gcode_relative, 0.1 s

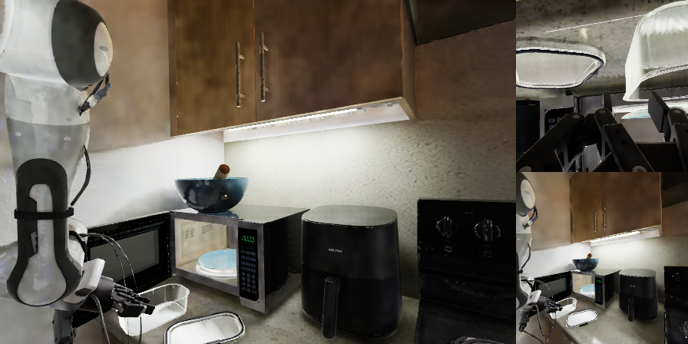R 513 237 77, 77 -35 -54, 45 89 7, 40. Camera 6 -293 425, 93 37 0, 37 -93 -2

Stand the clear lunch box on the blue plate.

G91 G1 X0.5 Y-0.4 Z-1.5 A0.0 B0.0 C0.0 S40.2
